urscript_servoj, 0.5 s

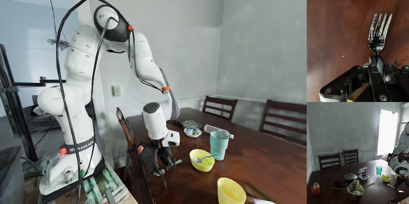R joints -30 24 -6 -145 98 171 -117, 284 -291 21, 21 -5 -98, 25 97 1, 11. Camera -46 -545 457, 69 69 -22, 70 -71 -4
servoj([-0.5211, 0.4166, -0.1125, -2.5382, 1.7185, 2.9889, -2.0407])
rq_move(225)

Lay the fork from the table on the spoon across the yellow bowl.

servoj([-0.3814, 0.1389, -0.3571, -2.6616, 0.7981, 2.9251, -1.1510])
rq_move(254)
